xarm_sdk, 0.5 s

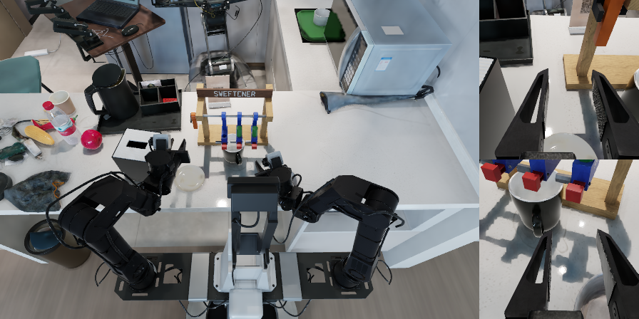R 311 -58 151, 90 32 -31, 34 -94 0, 34. L 359 220 199, 98 -9 -20, -8 -99 9, 33. Camera -172 32 904, 55 -2 -84, -1 -100 1
right.set_servo_cartesian([311.2, -57.5, 150.7, 179.7, -72.2, 20.0])
right.set_gripper_position(285)
left.set_servo_cartesian([358.6, 220.0, 199.5, 155.4, -77.5, 19.6])
left.set_gripper_position(278)

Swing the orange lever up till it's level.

right.set_servo_cartesian([311.2, -57.3, 150.7, 179.7, -72.2, 20.0])
right.set_gripper_position(286)
left.set_servo_cartesian([371.5, 179.8, 198.0, 168.0, -80.8, 10.1])
left.set_gripper_position(269)
